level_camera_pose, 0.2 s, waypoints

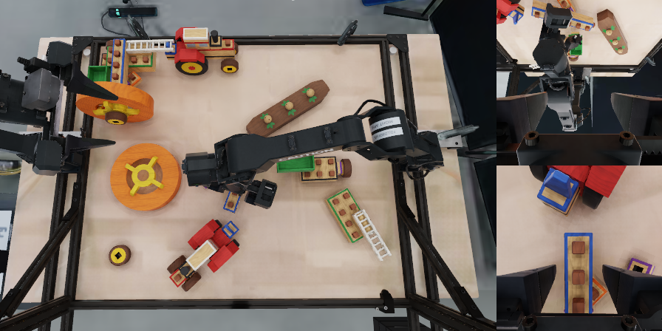R -36 745 75, -9 97 -24, -94 0 34, 56. L -224 443 164, 77 64 2, -3 -1 100, 71. Camera 805, 0 98 20, 100 0 0
R491686269491597476406500534056 L444611291577564502497499600071

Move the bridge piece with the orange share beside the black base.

R491687268492597477406500534052 L444611291576564502497500600072
